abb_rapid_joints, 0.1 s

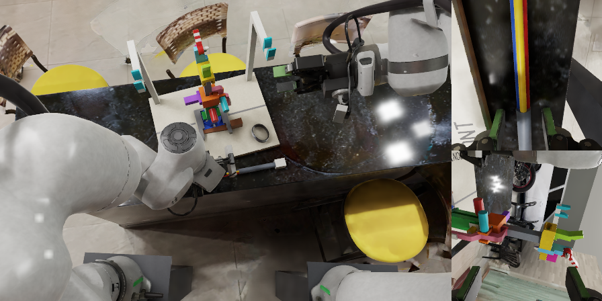R joints -7 7 3 -133 74 95 124, 467 -87 273, -8 97 -24, -15 22 96, 83. L joints -34 5 1 -164 0 169 44, 291 109 16, 0 0 -100, -97 -23 0, 38. Camera 75 5 917, 32 2 -95, 4 -100 -1
T_ROB_R: MoveAbsJ [-6.7,6.7,3.0,-132.8,74.4,95.4,124.3], vmax, fine, tool0;
T_ROB_R: g_MoveTo 83.5;
T_ROB_L: MoveAbsJ [-34.4,4.8,0.8,-164.2,0.4,169.2,44.2], vmax, fine, tool0;
T_ROB_L: g_MoveTo 37.9;

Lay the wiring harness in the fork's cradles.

T_ROB_R: g_MoveTo 83.3;
T_ROB_L: MoveAbsJ [-34.4,4.9,0.8,-164.2,0.4,169.2,44.2], vmax, fine, tool0;
T_ROB_L: g_MoveTo 34.6;
